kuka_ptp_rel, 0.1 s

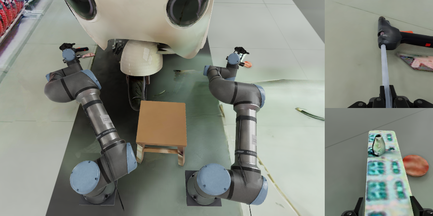R joints -100 -169 -42 -14 73 16, 954 -638 80, 62 -41 -67, -56 -83 0, 67. L joints -59 -167 -44 -14 89 1, 935 657 87, 61 35 -71, 50 -87 0, 10. Camera -155 -35 1100, 54 -1 -84, 1 -100 2

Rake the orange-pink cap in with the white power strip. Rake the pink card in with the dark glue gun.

R: GRIP(27.1)
L: PTP_REL {A1 0.04, A2 -0.15, A3 0.20, A4 -0.05, A5 -0.03, A6 0.03}
L: GRIP(0.0)
